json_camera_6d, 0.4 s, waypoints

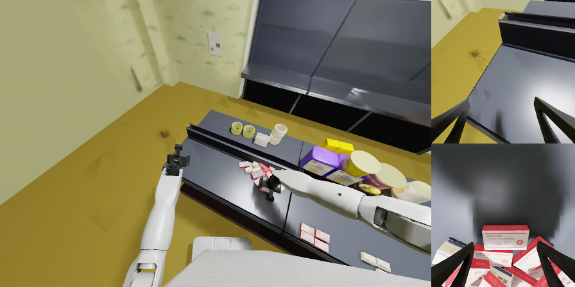R 340 296 911, 1 58 82, -95 -25 19, 85. L -228 81 896, -6 -29 96, 99 11 9, 89. Base. Camera 955, 0 -58 -82
{"right": {"position": [0.340, 0.296, 0.911], "rotation": [-0.314, 0.779, -0.543, -0.949, -0.250, 0.191], "gripper": 0.085}, "left": {"position": [-0.228, 0.081, 0.896], "rotation": [0.130, -0.951, -0.281, 0.990, 0.108, 0.095], "gripper": 0.089}, "base": [0.000, 0.000, 0.000]}

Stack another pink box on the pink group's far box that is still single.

{"right": {"position": [0.340, 0.309, 0.928], "rotation": [-0.315, 0.779, -0.542, -0.949, -0.251, 0.191], "gripper": 0.086}, "left": {"position": [-0.228, 0.081, 0.896], "rotation": [0.130, -0.951, -0.280, 0.990, 0.108, 0.095], "gripper": 0.089}, "base": [0.000, 0.000, 0.000]}
